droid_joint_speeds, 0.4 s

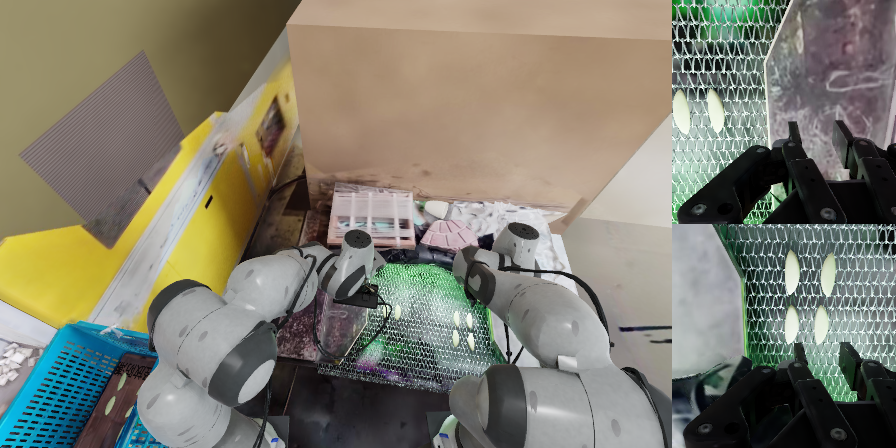R joints -36 -23 24 -157 11 130 -10, 345 -389 168, -8 2 -100, 19 98 0, 32. L joints -33 6 -5 -136 0 142 -27, 397 -11 120, 0 0 -100, 19 98 0, 31. Camera -77 33 1129, 62 1 -79, -2 -100 -3

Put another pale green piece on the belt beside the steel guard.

[0.00, 0.00, 0.00, 0.00, 0.00, 0.00, 0.00, 0.64, 0.00, 0.00, 0.00, -0.01, 0.01, 0.01, -0.01, 0.60]
